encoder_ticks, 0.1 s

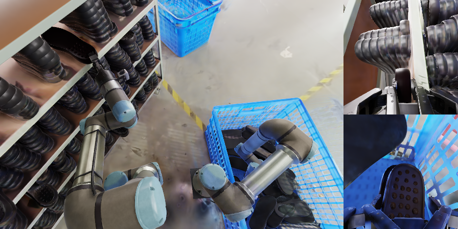R joints -147 -171 -106 151 -66 130, -128 -475 99, -64 25 -73, 8 96 26, 88. L joints -78 -71 -134 29 106 -87, 470 259 908, 88 47 5, 3 5 -100, 29. Camera -117 -40 1452, 47 -2 -88, -8 -100 -2
371,103,839,3761,1297,3525,88,1162,1235,519,2375,3255,1062,29

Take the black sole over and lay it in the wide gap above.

368,123,831,3749,1298,3522,88,1162,1235,519,2375,3255,1062,19
